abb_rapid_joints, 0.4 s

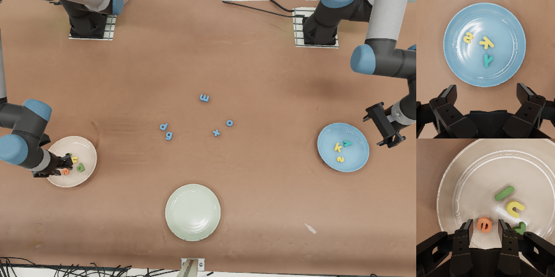R joints -189 -52 90 -128 -90 140, 684 -497 33, 0 0 -100, -51 86 0, 37. L joints -186 -78 109 -120 -90 62, 534 609 152, 0 1 -100, -92 -38 0, 85. Camera 873 43 1032, -31 0 -95, -3 100 1
T_ROB_R: MoveAbsJ [-188.6,-51.8,89.6,-127.6,-90.1,140.2], vmax, fine, tool0;
T_ROB_R: g_MoveTo 36.9;
T_ROB_L: MoveAbsJ [-185.5,-78.3,108.8,-120.2,-89.8,61.9], vmax, fine, tool0;
T_ROB_L: g_MoveTo 84.9;

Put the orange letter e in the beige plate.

T_ROB_R: MoveAbsJ [-186.7,-57.3,84.5,-117.0,-90.0,142.2], vmax, fine, tool0;
T_ROB_R: g_MoveTo 84.7;
T_ROB_L: g_MoveTo 85.0;
